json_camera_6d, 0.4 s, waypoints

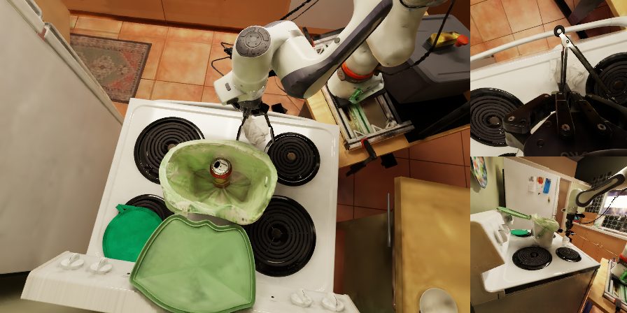R 36 -134 923, 0 28 96, 92 38 -11, 6. Camera 961, 0 -30 -95
{"arm": {"position": [0.036, -0.134, 0.923], "rotation": [0.396, -0.883, 0.253, 0.918, 0.380, -0.114], "gripper": 0.006}}

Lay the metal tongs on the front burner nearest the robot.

{"arm": {"position": [0.144, -0.055, 0.940], "rotation": [0.808, -0.561, 0.182, 0.590, 0.771, -0.242], "gripper": 0.000}}
